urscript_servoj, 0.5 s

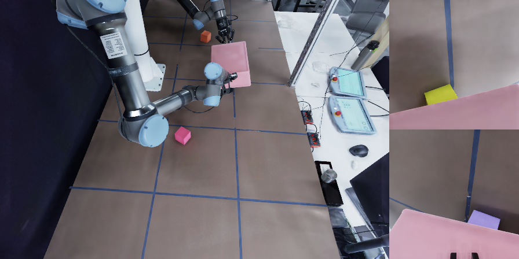R joints 41 -68 87 -25 110 158, 548 -162 149, 34 61 -72, -90 -2 -44, 20. L joints -43 -114 -85 -158 -111 -158, 552 174 150, 33 -61 -72, 90 -3 44, 20. Camera 412 -1133 1017, -4 58 -82, 100 7 0
servoj([0.7235, -1.1867, 1.5161, -0.4343, 1.9234, 2.7557]) # right
rq_move(197) # right
servoj([-0.7433, -1.9810, -1.4834, -2.7524, -1.9416, -2.7529]) # left
rq_move(196) # left

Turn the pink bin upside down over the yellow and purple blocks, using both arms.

servoj([0.7511, -1.1128, 1.3879, -0.4203, 2.0651, 2.8261]) # right
rq_move(196) # right
servoj([-0.7652, -2.0580, -1.3486, -2.7728, -2.0804, -2.8237]) # left
